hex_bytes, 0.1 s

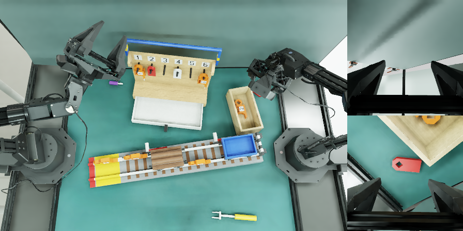R 355 949 457, 0 100 -1, -82 1 57, 69. L -141 567 411, 51 -39 76, -62 -79 1, 66. Camera 1035, 1 94 33, 100 -1 0

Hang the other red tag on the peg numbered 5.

7DD80584A7FF7FE841000800800800800800800087
